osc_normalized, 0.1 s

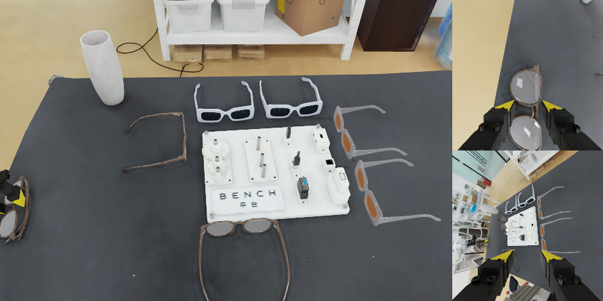R 517 -354 264, 25 60 -76, 0 -78 -62, 43. L 533 474 28, 14 -29 -95, 15 -94 31, 43. Camera 110 35 685, 65 -1 -76, -1 -100 0

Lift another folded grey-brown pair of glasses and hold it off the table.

[0.000, 0.000, 0.000, 0.000, 0.000, 0.000, -0.03, 0.000, 0.003, 0.002, 0.000, 0.000, 0.000, 1.00]
